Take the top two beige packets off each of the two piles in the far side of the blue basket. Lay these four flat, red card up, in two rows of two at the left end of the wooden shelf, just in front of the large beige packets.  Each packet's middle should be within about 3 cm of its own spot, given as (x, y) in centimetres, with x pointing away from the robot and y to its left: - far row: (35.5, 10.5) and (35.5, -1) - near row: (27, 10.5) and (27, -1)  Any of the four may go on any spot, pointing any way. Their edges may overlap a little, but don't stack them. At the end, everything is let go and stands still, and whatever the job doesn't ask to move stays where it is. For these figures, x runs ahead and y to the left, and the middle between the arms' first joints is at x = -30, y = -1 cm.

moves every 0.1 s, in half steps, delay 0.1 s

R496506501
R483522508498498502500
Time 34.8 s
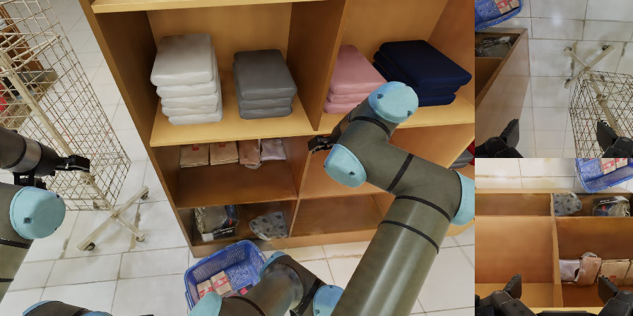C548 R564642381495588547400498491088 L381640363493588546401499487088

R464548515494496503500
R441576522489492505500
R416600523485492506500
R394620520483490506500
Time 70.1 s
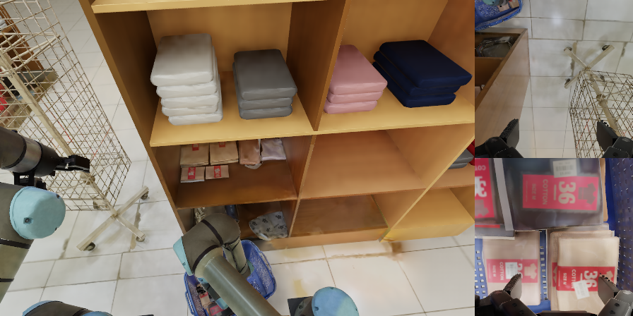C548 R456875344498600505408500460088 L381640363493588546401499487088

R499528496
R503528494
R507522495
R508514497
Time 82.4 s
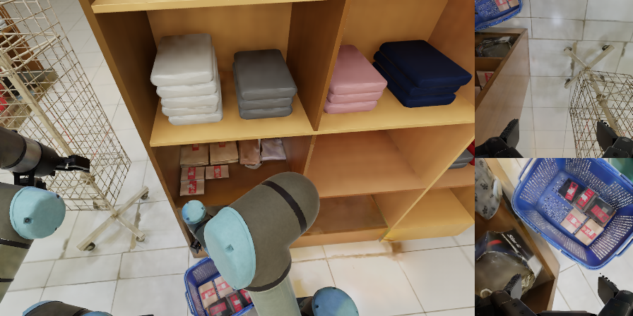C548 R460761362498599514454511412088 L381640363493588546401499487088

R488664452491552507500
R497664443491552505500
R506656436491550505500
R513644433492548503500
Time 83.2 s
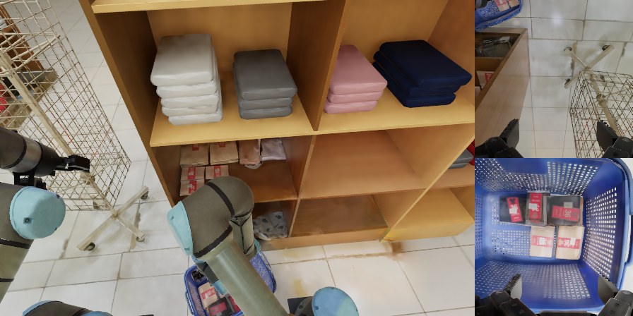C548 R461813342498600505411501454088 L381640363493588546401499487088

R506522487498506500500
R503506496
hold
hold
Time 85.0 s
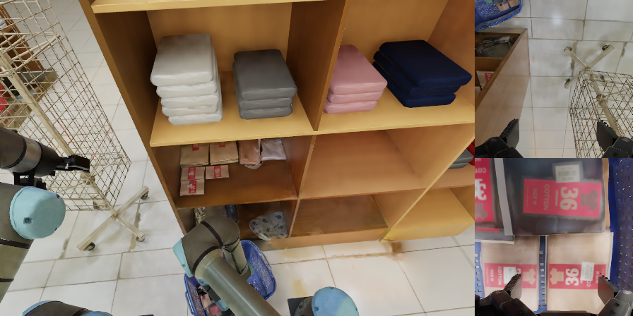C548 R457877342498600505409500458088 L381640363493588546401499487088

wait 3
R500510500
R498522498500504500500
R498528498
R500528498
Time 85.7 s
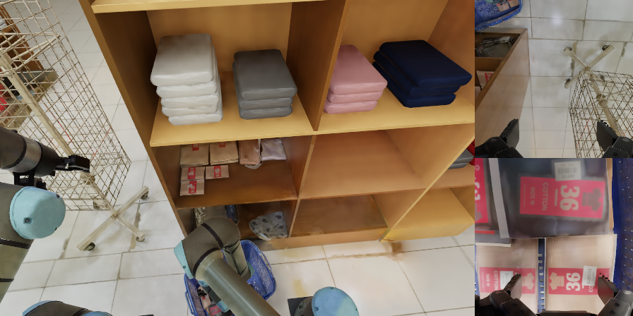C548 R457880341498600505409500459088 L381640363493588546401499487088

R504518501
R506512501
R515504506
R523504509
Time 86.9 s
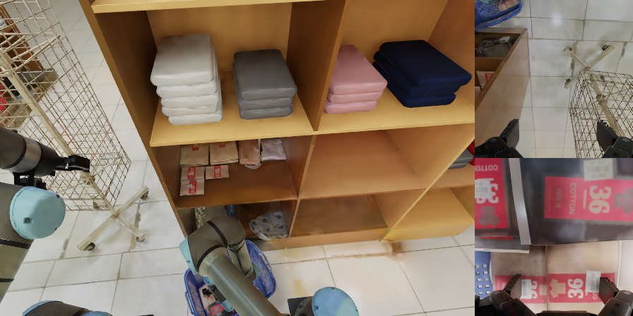C548 R463882343498600505409500459088 L381640363493588546401499487088

R475476493
R473476490
R475478491
R479480493
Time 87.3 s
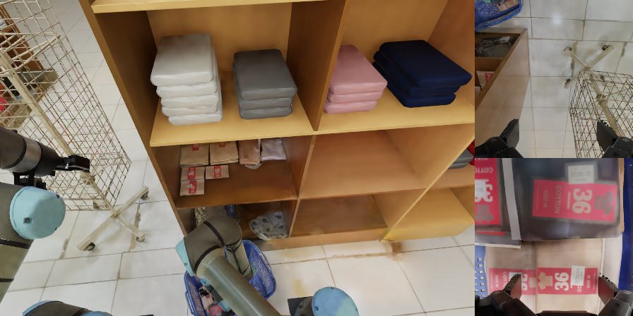C548 R458878341498600505410500457088 L381640363493588546401499487088

R486488496
R492494499
hold
hold
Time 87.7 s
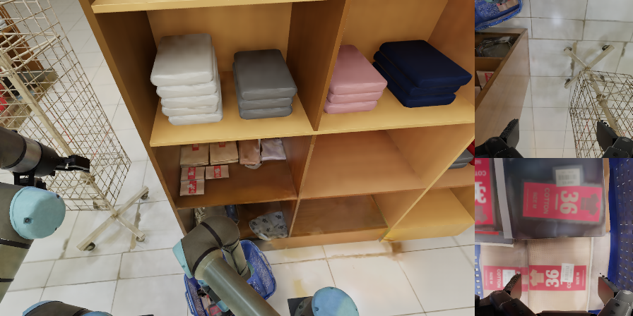C548 R457877341498600505410500457088 L381640363493588546401499487088

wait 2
R500510502
R502522500
R504528497
R507526495
R504522497
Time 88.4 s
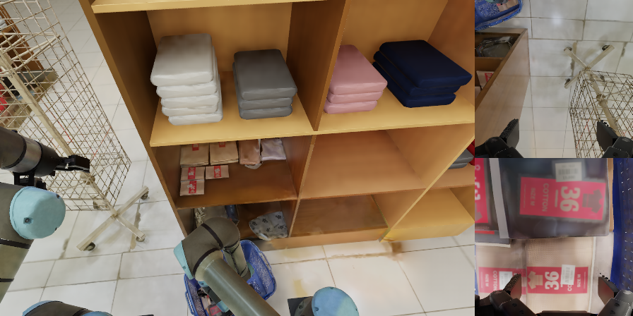C548 R457880341498600505410500457088 L381640363493588546401499487088

R503518496
R504516497
R504510497
R504508497
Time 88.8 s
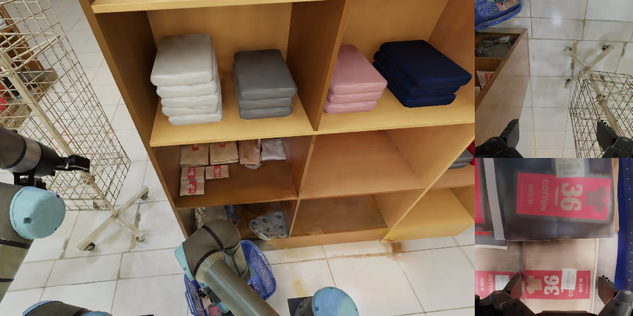C548 R457883341498600505410500457088 L381640363493588546401499487088

R504504497500500500460
R503504496500500500460
R502504498500500500460
R504504497498500500460
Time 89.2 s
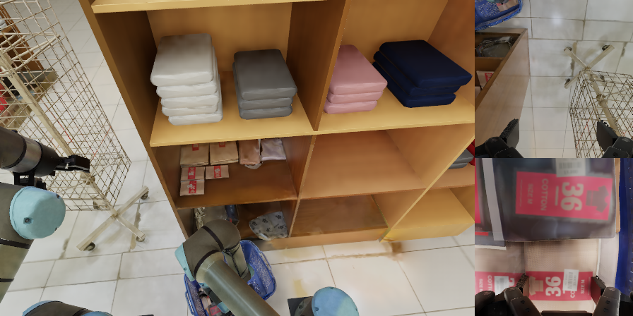C548 R457883341498600505410500457070 L381640363493588546401499487088

R504502497498500500460
R504502497500500500460
R504502497
hold
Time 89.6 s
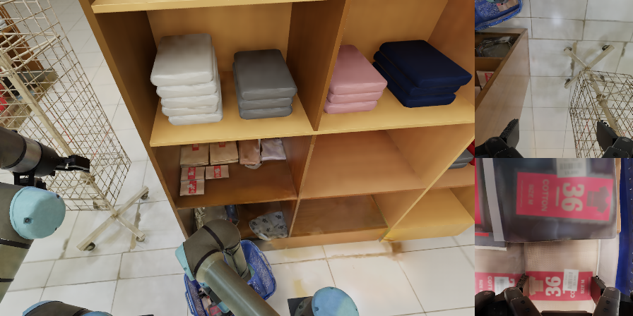C548 R457883341498600505410500457070 L381640363493588546401499487088

R503502496
R503502496
R504476499
R506450501
R505408507500498500490
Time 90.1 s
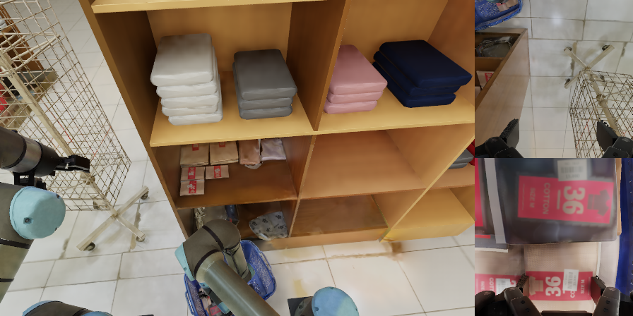C548 R458879340498600504410500457070 L381640363493588546401499487088

R502386512
R505370511500494500490
R505368511500492502490
R507368511500490502490
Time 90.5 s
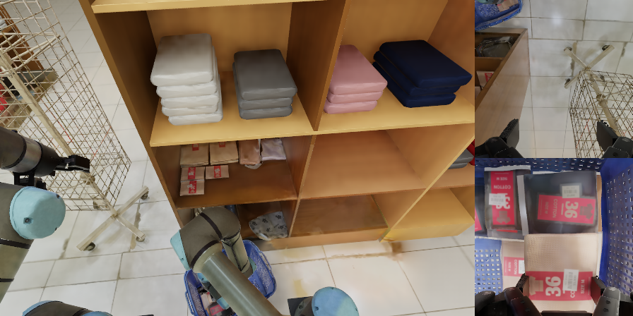C548 R459858341498600504411500454070 L381640363493588546401499487088

R507366509502492502490
R507368509502492500490
R507368507502492500490
R509368511500488500490
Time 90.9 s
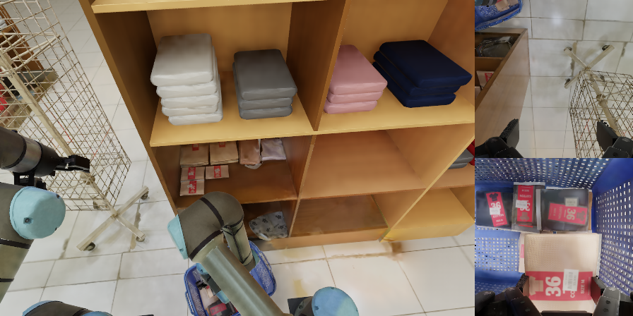C548 R461835342498600504414500450070 L381640363493588546401499487088

R508368513500488500490
R512368520502482498490
R513370522502480498490
R518370531504472497490
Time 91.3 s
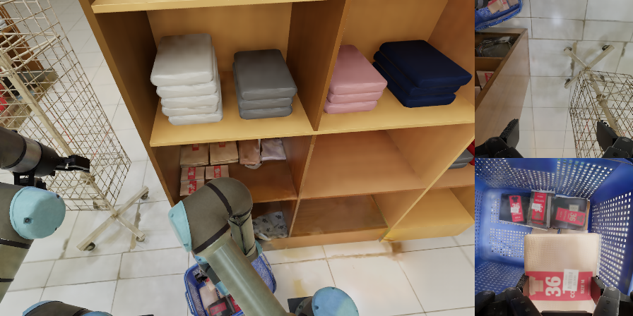C548 R463814344498600504418501443070 L381640363493588546401499487088

R520372535504468497490
R523378541507462495490
R524382546507458495490
R524390550509456495490
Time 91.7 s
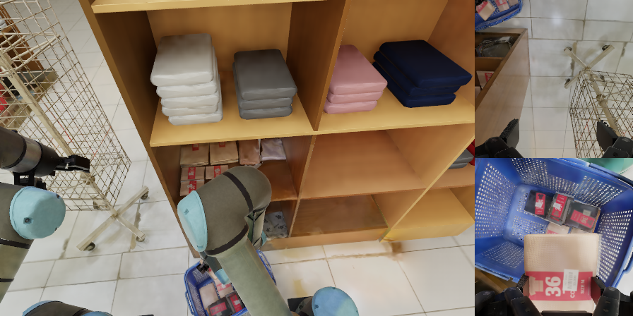C548 R467791350500600507432505427070 L381640363493588546401499487088

R524392550509456495490
R526396548509456495490
R526394548509456495490
R526396548510456497490
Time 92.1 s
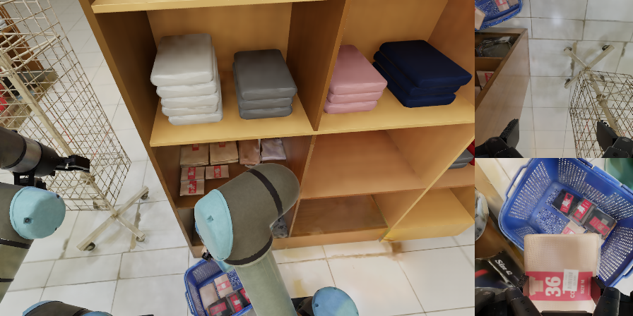C548 R472770360501599512459511410070 L381640363493588546401499487088

R524394548510458497490
R526396548510458499490
R524394548510456499490
R524398548510456499490
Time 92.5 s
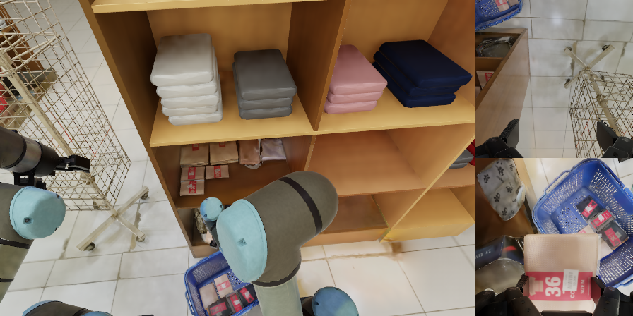C548 R476754367498598517481517403070 L381640363493588546401499487088

R523400543510458499490
R517422537508468501490
R512440528506476501490
R504470515504488501490
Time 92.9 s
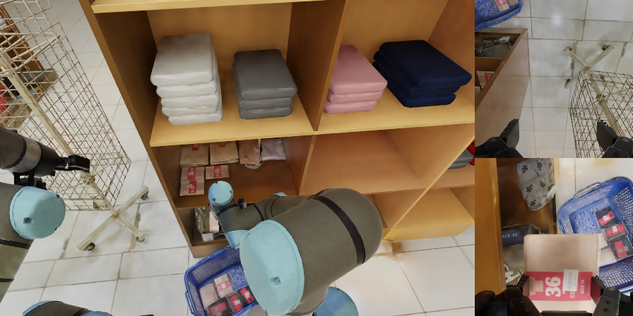C548 R480738374494598521505522402070 L381640363493588546401499487088

R501484508
R498496502
R500498502
hold
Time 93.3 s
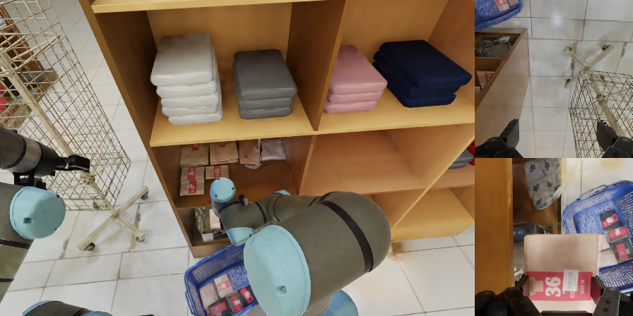C548 R481735376493597522508523403070 L381640363493588546401499487088

R493498521
R480500572498500500490
R466506637494500499490
R460514682492500499490
R462524693492500499490
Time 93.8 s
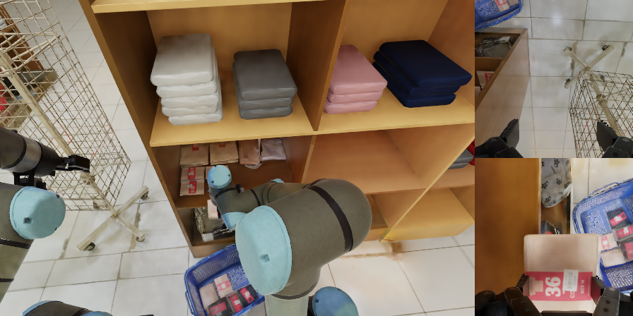C548 R477735391493598520508521403070 L381640363493588546401499487088

R474528670494500499490
R485524615
R495512554
R498504514
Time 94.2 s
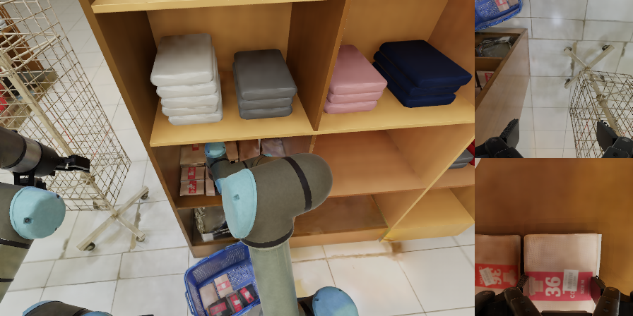C548 R472740418494598517508518402070 L381640363493588546401499487088

hold
hold
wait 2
R500500500498500500518
R500500500498500500518
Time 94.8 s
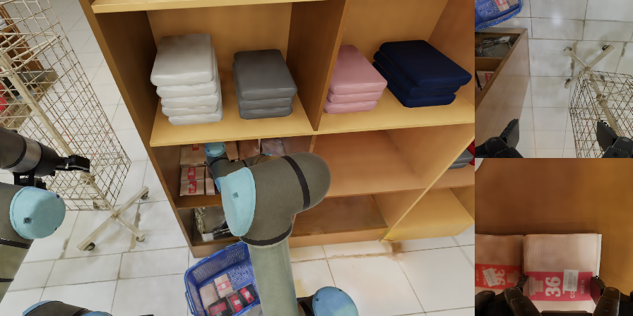C548 R472740419494598517508517402070 L381640363493588546401499487088

R500498500498500500518
R500498500500500500512
hold
hold
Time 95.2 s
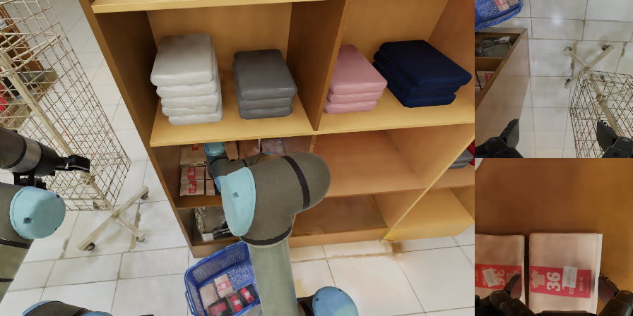C548 R472740419494598516508517402088 L381640363493588546401499487088

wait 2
R508494489
R524486459
R545476415
R563472377
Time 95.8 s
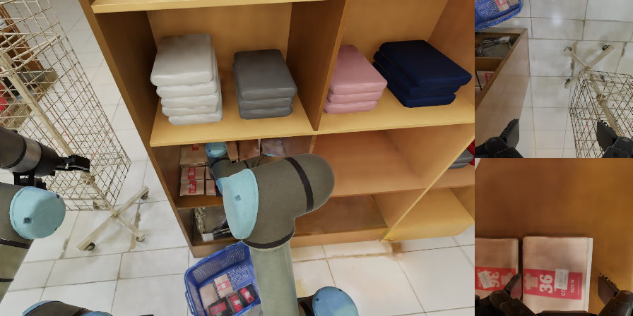C548 R474738414494599516508517402088 L381640363493588546401499487088

R574476352
R577484343
R570492348
R557500372
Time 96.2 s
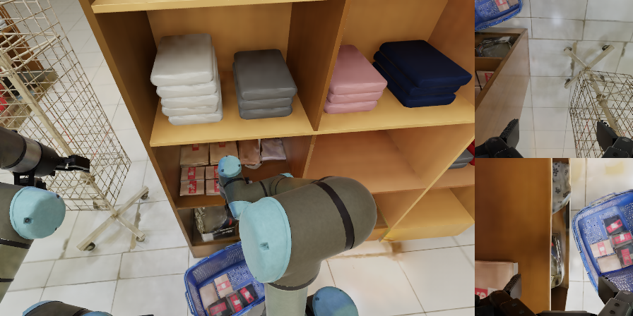C548 R487735388494599516508517402088 L381640363493588546401499487088

R535504416
R517502464
R503500492
hold
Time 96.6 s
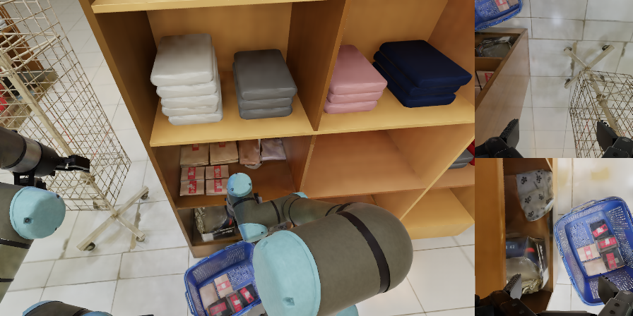C548 R494735374494598516508517402088 L381640363493588546401499487088

hold
hold
hold
hold
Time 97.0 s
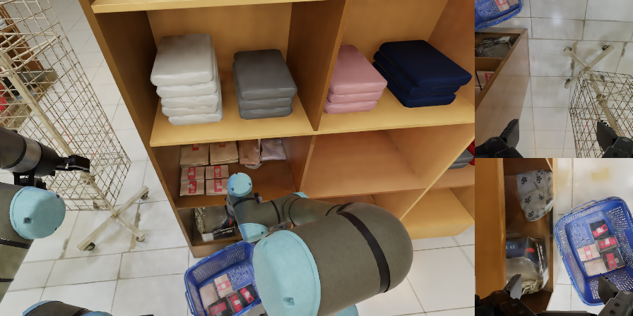C548 R494735374494598516508517402088 L381640363493588546401499487088

hold
hold
hold
hold
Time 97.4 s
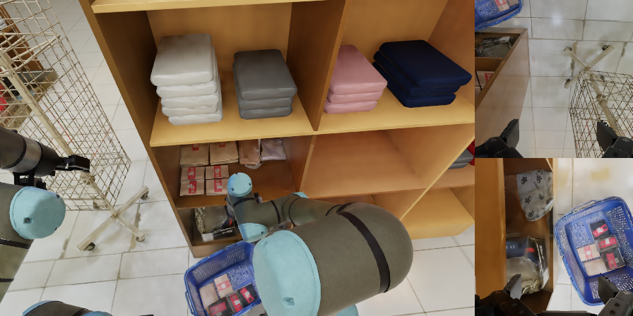C548 R494735374494598516508517402088 L381640363493588546401499487088

hold
hold
hold
hold
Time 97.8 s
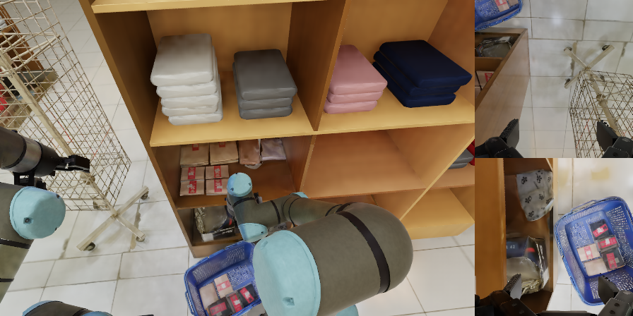C548 R494735374494598516508517402088 L381640363493588546401499487088

done
